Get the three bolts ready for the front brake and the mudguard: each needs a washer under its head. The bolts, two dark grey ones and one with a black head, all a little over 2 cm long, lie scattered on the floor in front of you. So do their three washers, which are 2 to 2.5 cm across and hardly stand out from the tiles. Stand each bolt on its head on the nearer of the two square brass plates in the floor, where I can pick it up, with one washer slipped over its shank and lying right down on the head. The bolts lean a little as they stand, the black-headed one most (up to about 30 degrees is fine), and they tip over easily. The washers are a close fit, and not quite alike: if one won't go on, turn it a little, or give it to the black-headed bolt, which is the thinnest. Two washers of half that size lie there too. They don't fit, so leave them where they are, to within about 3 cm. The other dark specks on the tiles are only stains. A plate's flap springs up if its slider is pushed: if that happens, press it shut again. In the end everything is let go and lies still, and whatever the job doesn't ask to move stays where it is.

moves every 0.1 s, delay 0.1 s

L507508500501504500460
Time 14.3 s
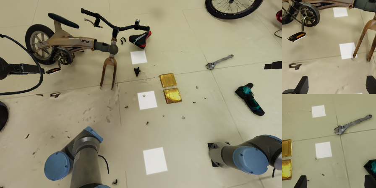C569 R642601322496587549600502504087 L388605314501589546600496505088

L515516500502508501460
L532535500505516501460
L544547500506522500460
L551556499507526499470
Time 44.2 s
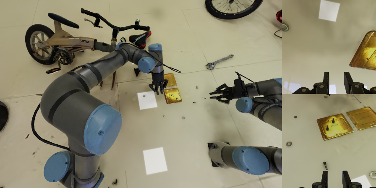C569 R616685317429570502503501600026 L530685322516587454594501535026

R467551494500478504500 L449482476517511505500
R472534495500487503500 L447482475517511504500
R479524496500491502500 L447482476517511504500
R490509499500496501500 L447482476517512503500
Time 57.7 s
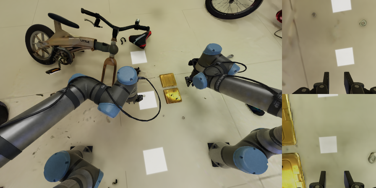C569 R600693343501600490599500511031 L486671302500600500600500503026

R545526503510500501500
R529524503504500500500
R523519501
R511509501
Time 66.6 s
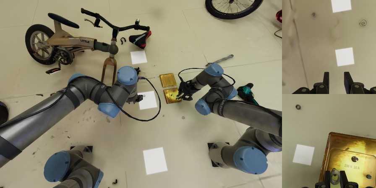C569 R570696320468594488464500593018 L486671302500600500600500503026

hold
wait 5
R500501501
R500502501
R500502501
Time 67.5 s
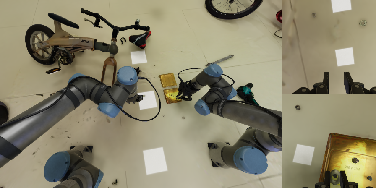C569 R570697320468594487464500593018 L486671302500600500600500503026

R500502501
hold
hold
R500501500
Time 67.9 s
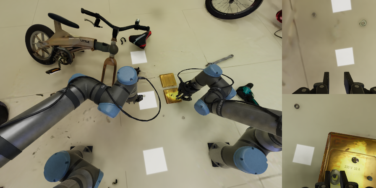C569 R570697320468594488464500593018 L486671302500600500600500503026

hold
R500502500
hold
R500502500
hold
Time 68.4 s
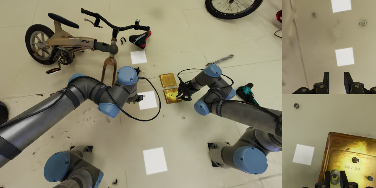C569 R570698320468594488464500593018 L486671302500600500600500503026

R500502500
hold
R500502500
hold
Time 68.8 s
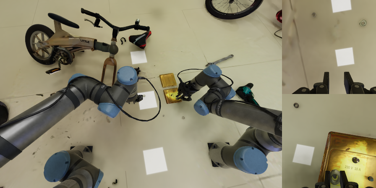C569 R570698320468594488464500593018 L486671302500600500600500503026

R500502500
hold
R500502500
hold
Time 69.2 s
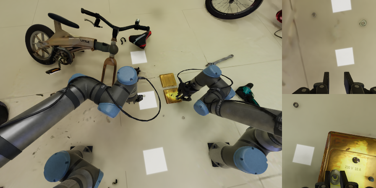C569 R570699320468594488464500593018 L486671302500600500600500503026

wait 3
R500501500
R500502500
R500502500503500493490
R500502500505500486490
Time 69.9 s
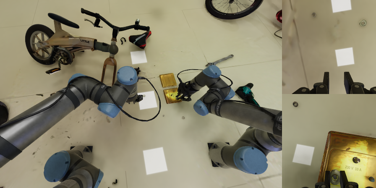C569 R570700320470595488465500594018 L486671302500600500600500503026

R499502499508500480490
R498501501508500480490
R497501500507500483490
R497501501505500487490
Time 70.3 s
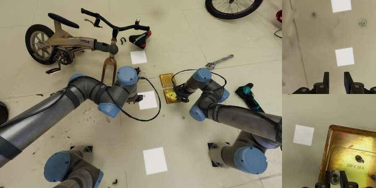C569 R570701320494600497465500594018 L486671302500600500600500503026

R498501500503500493490
R499500501501500497490
hold
hold
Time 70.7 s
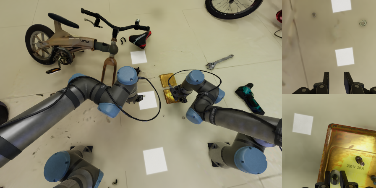C569 R570701320500600500465500594018 L486671302500600500600500503026

hold
hold
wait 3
R500500500500500500514
R500500500500500500508
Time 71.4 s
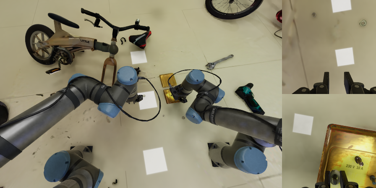C569 R570701320500600500465500594018 L486671302500600500600500503026

R500500500500500500508
hold
R500496500
R500491500
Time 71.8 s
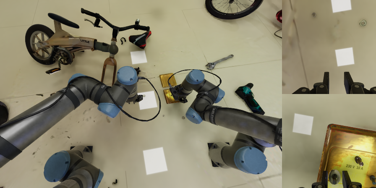C569 R570701320500600499465501594026 L486671302500600500600500503026

R508479501500503500500 L510503498500501500506
R517470502500506500500 L521505496500501500506
R534469505501511500500 L542511492500503500505
R543473507501513500500 L556514489500504500500
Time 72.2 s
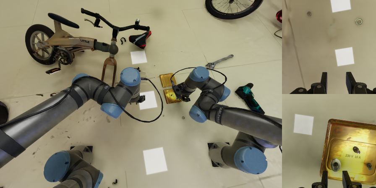C569 R575692321500600499471501596026 L493672301500600500600500502032

R551478508500514500500 L571518485500505500500
R552480507500513500500 L576518485500505500500
R554481506500514500500 L576519485500505500500
R556481507500514500500 L573518486500505500500
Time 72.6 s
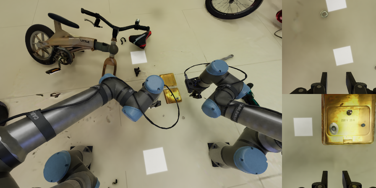C569 R594684324500600500487500599026 L519679296500600500600500495032

R555481507500514500500 L573519485500504500500
R553481508500513500500 L576519484500505500500
R552480507500514500500 L575520484500505500500
R555480508500514500500 L573519485500505500500
